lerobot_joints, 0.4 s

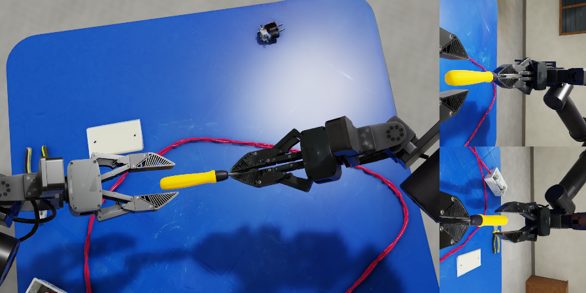R joints -8 -37 37 -82 -15 -16 58, 320 -38 214, 0 93 -38, 100 0 0, 5. L joints -11 40 -40 -72 23 -27 -62, 325 79 213, 0 -95 -30, -100 0 0, 43. Camera 174 17 1028, 23 -3 -97, -15 -99 0
{"right_j1.pos": -8.0, "right_j2.pos": -37.1, "right_j3.pos": 36.5, "right_j4.pos": -82.3, "right_j5.pos": -14.5, "right_j6.pos": -15.5, "right_j7.pos": 57.8, "right_grip.pos": 5, "left_j1.pos": -11.3, "left_j2.pos": 40.3, "left_j3.pos": -40.0, "left_j4.pos": -72.2, "left_j5.pos": 23.5, "left_j6.pos": -26.5, "left_j7.pos": -61.7, "left_grip.pos": 41}

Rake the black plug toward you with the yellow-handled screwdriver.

{"right_j1.pos": -7.9, "right_j2.pos": -37.9, "right_j3.pos": 36.1, "right_j4.pos": -81.6, "right_j5.pos": -15.3, "right_j6.pos": -16.5, "right_j7.pos": 58.4, "right_grip.pos": 0, "left_j1.pos": -11.6, "left_j2.pos": 40.7, "left_j3.pos": -39.5, "left_j4.pos": -70.7, "left_j5.pos": 24.1, "left_j6.pos": -27.2, "left_j7.pos": -62.7, "left_grip.pos": 45}
